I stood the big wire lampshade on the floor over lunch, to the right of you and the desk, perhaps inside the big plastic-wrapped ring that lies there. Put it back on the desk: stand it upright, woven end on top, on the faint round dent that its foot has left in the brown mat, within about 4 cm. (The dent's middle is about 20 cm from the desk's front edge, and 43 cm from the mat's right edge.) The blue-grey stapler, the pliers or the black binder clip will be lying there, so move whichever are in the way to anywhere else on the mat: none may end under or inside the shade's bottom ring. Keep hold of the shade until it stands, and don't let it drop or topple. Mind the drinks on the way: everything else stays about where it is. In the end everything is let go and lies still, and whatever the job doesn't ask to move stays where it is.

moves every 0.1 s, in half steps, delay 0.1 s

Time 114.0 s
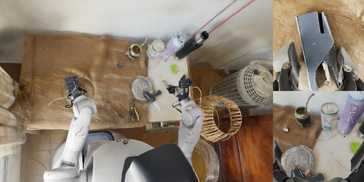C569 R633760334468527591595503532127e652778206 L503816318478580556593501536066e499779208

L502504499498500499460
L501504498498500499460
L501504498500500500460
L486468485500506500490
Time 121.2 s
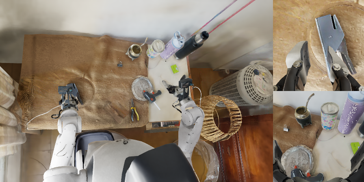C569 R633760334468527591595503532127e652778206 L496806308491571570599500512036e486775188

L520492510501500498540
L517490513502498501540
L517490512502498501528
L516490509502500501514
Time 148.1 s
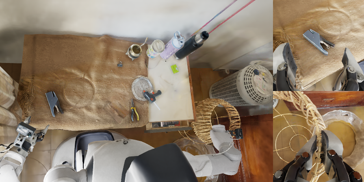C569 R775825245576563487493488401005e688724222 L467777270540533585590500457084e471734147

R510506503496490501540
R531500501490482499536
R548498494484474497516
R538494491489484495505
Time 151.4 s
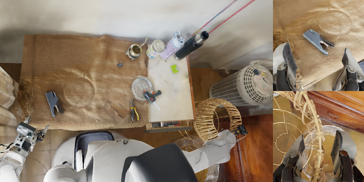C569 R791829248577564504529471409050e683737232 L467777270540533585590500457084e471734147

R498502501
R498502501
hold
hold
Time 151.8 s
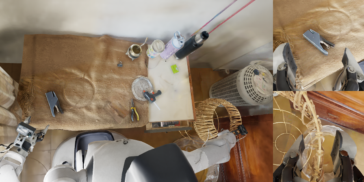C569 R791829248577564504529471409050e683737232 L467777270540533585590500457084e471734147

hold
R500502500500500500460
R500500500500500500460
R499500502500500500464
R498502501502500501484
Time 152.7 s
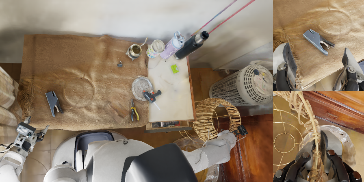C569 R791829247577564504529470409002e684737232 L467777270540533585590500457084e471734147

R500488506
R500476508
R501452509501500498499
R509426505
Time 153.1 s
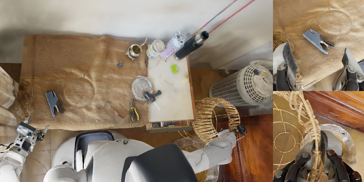C569 R789828249575566505532470410002e685733229 L467777270540533585590500457084e471734147

R512396508503504497499
R504384520502502499499
R499380529507500498499
R498378533509498499499
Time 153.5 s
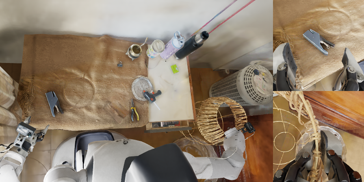C569 R790809250576564503532465412002e688720215 L467777270540533585590500457084e471734147

R499376531507498498499
R501376525503498497499
R501374523502498494499
R499374523502496494499
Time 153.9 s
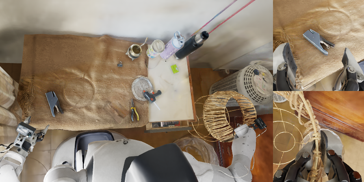C569 R788786256576565506535467412002e687712204 L467777270540533585590500457084e471734147

R499374525503496497499
R499374525503496497499
R498372527502494494499
R496372526502494494499
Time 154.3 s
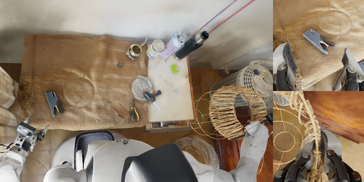C569 R786763262576565509539467414002e685705200 L467777270540533585590500457084e471734147

R494372525502494494499
R494372527504494495499
R492372527504494495499
R492370525504494495499
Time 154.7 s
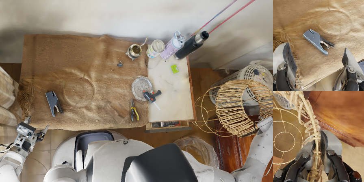C569 R783741268575565514544467416002e684699200 L467777270540533585590500457084e471734147

R491370524504494493499
R490370526504494493499
R486372527504492493499
R484372526504492493499
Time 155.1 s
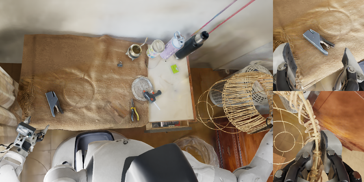C569 R780718274575564519549467419002e683692203 L467777270540533585590500457084e471734147

R481372528504492493499
R479374529504492495499
R474376530504490495499
R472374529504488493499
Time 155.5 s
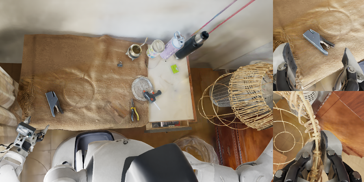C569 R775696281573562526555467423002e680684209 L467777270540533585590500457084e471734147

R468376530505488491499
R461380532504488493499
R453386536504484493499
R447390538504482493499
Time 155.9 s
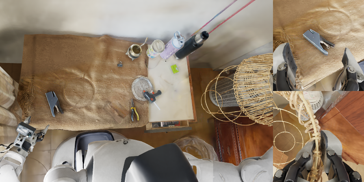C569 R767674289571560536563467430002e675674215 L467777270540533585590500457084e471734147

R469428520504490495499
R493468502
R506492494
R504492495
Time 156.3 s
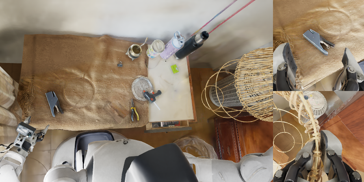C569 R761664293569559542568466435002e671670219 L467777270540533585590500457084e471734147

R501490496
R501490496
R501490496
R501492498
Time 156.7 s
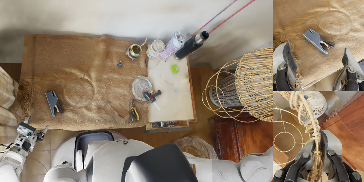C569 R761664293570558541567466434002e671670219 L467777270540533585590500457084e471734147

R501494498
hold
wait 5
R484484510500494500499
R469468520501490498499
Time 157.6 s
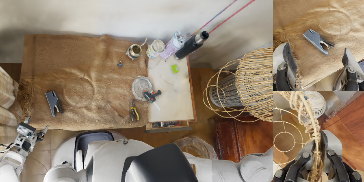C569 R761662292570558542567466434002e670669219 L467777270540533585590500457084e471734147

R439448536501480498499
R419440546500472500499
R420452543499472502499
R435466536500478500499
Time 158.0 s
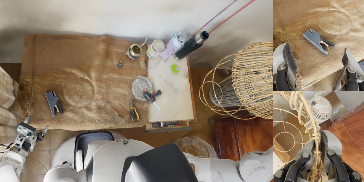C569 R748652300563557552576466445002e667665221 L467777270540533585590500457084e471734147

R441478530498480499499
R458486523498486499499
R453488523498484501499e480484502
R443490529498480501499e479482502
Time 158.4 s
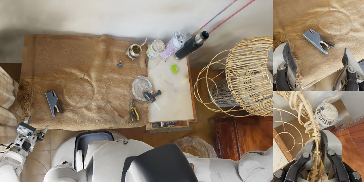C569 R737647305556557560583466456002e664662222 L467777270540533585590500457084e471734147

R439486529498480499499
R463492518498486499499
R456494520498484501499
R443494529498480501499
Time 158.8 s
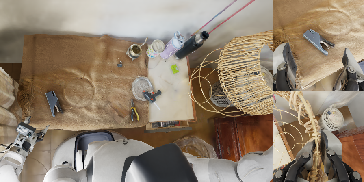C569 R727644310548558566588466466002e661660222 L467777270540533585590500457084e471734147

R430492537499476502499
R453496525499484502499
R453500523498484501499e484488504
R443502529496478501499e482486503
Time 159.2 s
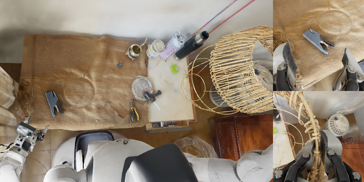C569 R716642316538558572592467479002e659659223 L467777270540533585590500457084e471734147

R438500533498478499499
R464504522498486499499
R455504524499484502499
R443502529499478502499
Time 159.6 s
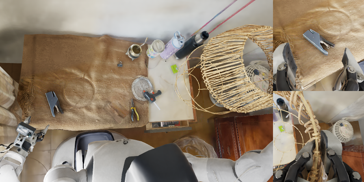C569 R705642321528559576594466491002e657657224 L467777270540533585590500457084e471734147

R431502535498474501499
R453504523498484501499e484490510
R455504524499486502499e484490505
R450504527500482500499
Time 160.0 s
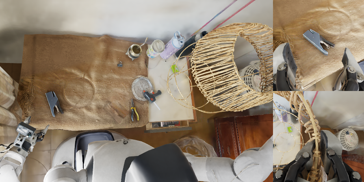C569 R693641327516559579594467505002e655656225 L467777270540533585590500457084e471734147

R438508531498478499499
R454506526499484502499
R453504525499484502499
R443506529499480502499
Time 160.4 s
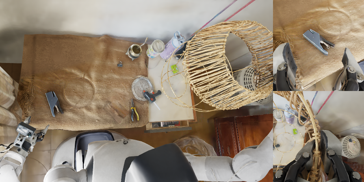C569 R683642332507559580593467516002e653656227 L467777270540533585590500457084e471734147

R431506533499476502499
R453506523499484502499
R456506522499486502499e488496513
R444506525501482504499e485496514
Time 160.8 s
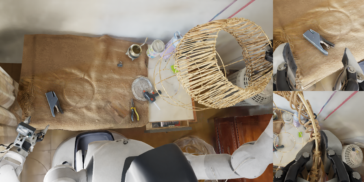C569 R672642337496559580590467528002e652655231 L467777270540533585590500457084e471734147

R434508530501480504499
R460510521499488502499
R456510520498486501499
R442506524499482502499
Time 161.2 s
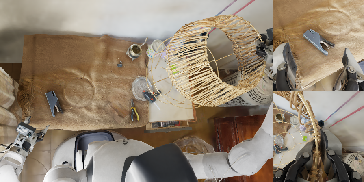C569 R661643342486559580587469538002e649655233 L467777270540533585590500457084e471734147

R431508529501480502499
R454506520499486502499
R452508519499486504499
R443510522499484502499
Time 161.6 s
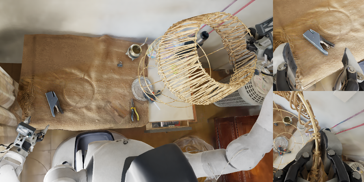C569 R649644346477559578582469548002e647655238 L467777270540533585590500457084e471734147

R430510525499482504499
R451506516499488504499
R455506516499488502499
R446510519499486502499
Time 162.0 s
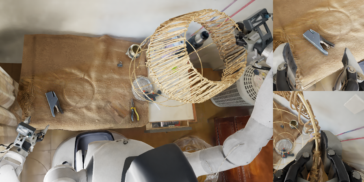C569 R637645350469558575577470556002e645655242 L467777270540533585590500457084e471734147

R430512523499484504499
R452508515501488504499
R455508511499490502499
R444510512499488502499
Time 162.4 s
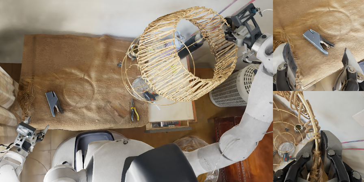C569 R626646354462558572573471562002e641655245 L467777270540533585590500457084e471734147

R428512516499486502499
R450508512499490502499
R453510509498490501499e496508520
R445510508498490501499e494508519
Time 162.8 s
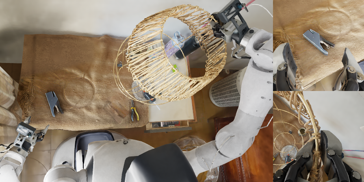C569 R614648356457559569567470568002e638655248 L467777270540533585590500457084e471734147

R428512509499488504499
R451506508499492504499
R455508503499492502499
R447510503499492502499
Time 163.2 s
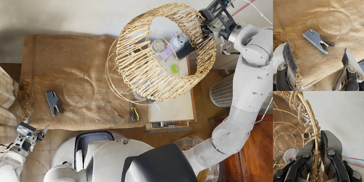C569 R602650358452559565563471572003e635656252 L467777270540533585590500457084e471734147

R429510501498492501499
R449508501498494501499
R454506501499494502499
R448506499499496502499
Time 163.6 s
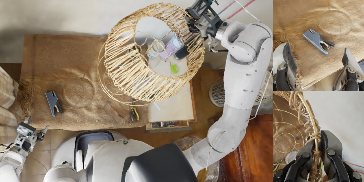C569 R590651358450560563559471575003e630656253 L467777270540533585590500457084e471734147

R428508495498494499499
R451506496498494499499
R456506493
R450504491499498502499
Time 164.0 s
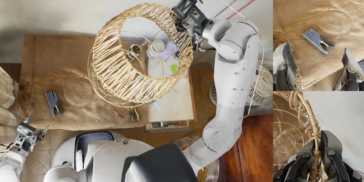C569 R578653357448560561557471577003e625655254 L467777270540533585590500457084e471734147

R431504485e480500502
R455502490498496499499
R452500487
R444504485
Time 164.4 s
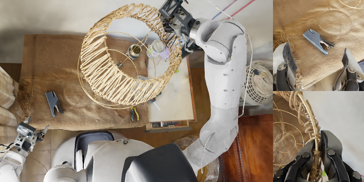C569 R566654355448561560555471578003e621655253 L467777270540533585590500457084e471734147

R432504481
R457500485
R458498485498498499499
R451498483
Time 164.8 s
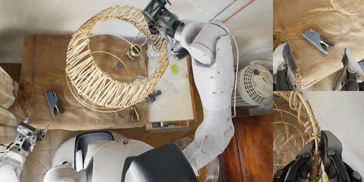C569 R554655352448562559554471579003e616654252 L467777270540533585590500457084e471734147

R435500480
R456500487
R470498489
R474498490
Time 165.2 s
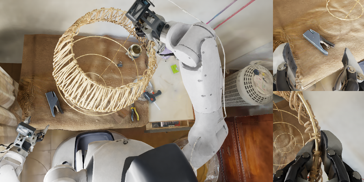C569 R543656349448562559554470579003e610654252 L467777270540533585590500457084e471734147

R471496487
R476496491500500500499
R485496493
R491496495
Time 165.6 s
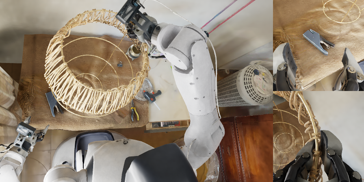C569 R537656347449562559554470579003e606654251 L467777270540533585590500457084e471734147

R493496496
R493496496
R494496498
R494496498
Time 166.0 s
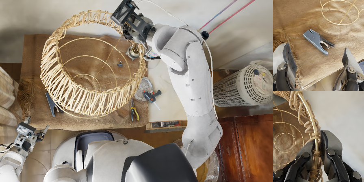C569 R534656346449563559553469579003e605654251 L467777270540533585590500457084e471734147

R496496499
R504496499
R508496502
R510496503
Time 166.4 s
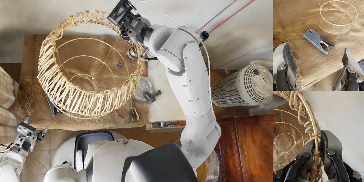C569 R532656345449562559553469579003e604654251 L467777270540533585590500457084e471734147

R510496503
R508496502
R508496502
R504498501
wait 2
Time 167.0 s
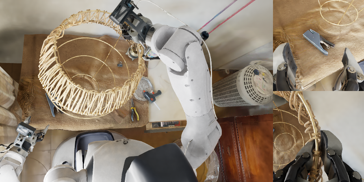C569 R533656345449562559554470579003e604654251 L467777270540533585590500457084e471734147

hold
R484518504496500499499
R472532508
R471532506497500497499
R475526505
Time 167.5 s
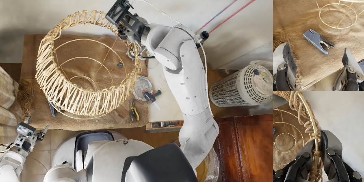C569 R530659346449564558554472579003e602656253 L467777270540533585590500457084e471734147

R479522506499500496499
R481520507
R488518505
R490514505
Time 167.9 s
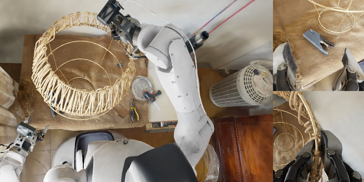C569 R526664347450565557553471580003e599657254 L467777270540533585590500457084e471734147

R491512503
R495510503
R497512503e504504507
R499514502e508502507
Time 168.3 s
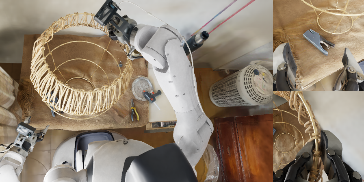C569 R524666347450565557553471579003e599657254 L467777270540533585590500457084e471734147

R496514499
R497508497
R501504498
R500504500
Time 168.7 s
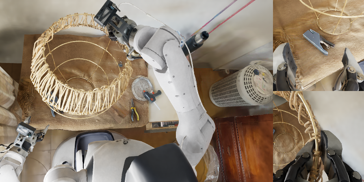C569 R524667348450565557553471579003e601657254 L467777270540533585590500457084e471734147

R498504499
R498504499
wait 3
R500502500499500498540
R500502500499500498540
R500504500499500498540
R500508500499500498528
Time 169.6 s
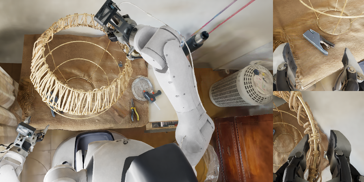C569 R524666348450565557554471579038e600657254 L467777270540533585590500457084e471734147

R500504500500500500516
R502502501500500500506
R504500501
R504498501
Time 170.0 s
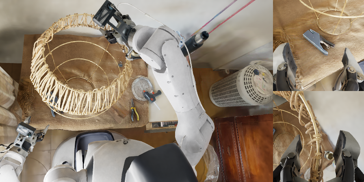C569 R524667347450565557553471580060e600657254 L467777270540533585590500457084e471734147

hold
R510460486501504502500
R517422472503506505500
R524400461505506510500
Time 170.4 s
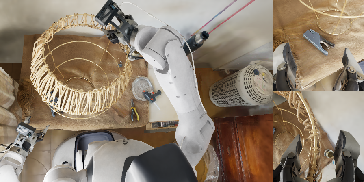C569 R526663346451565558555472579060e600657253 L467777270540533585590500457084e471734147

R529408459505508510500
R542412458506508508500
R546414458506508508500
R529450473503504505500
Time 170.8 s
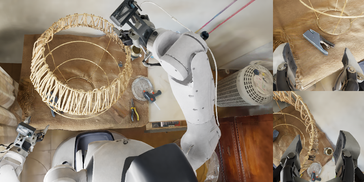C569 R533645338451560563561472574060e603653248 L467777270540533585590500457084e471734147

R507482490
R496504499
R496502499
R496502499
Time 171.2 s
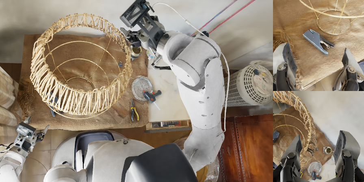C569 R536640336451559564562472573060e604652246 L467777270540533585590500457084e471734147

R496504499
R496504499
hold
hold
hold
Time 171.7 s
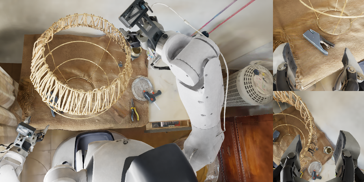C569 R536641336451559564562473574060e604652246 L467777270540533585590500457084e471734147

hold
hold
hold
hold
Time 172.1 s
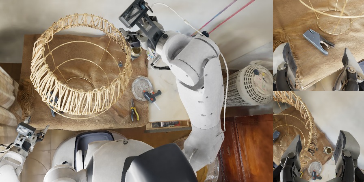C569 R536641336451559564562473574060e604652246 L467777270540533585590500457084e471734147

hold
hold
hold
hold
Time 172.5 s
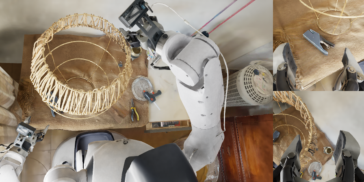C569 R536641336451559564562473574060e604652246 L467777270540533585590500457084e471734147

hold
hold
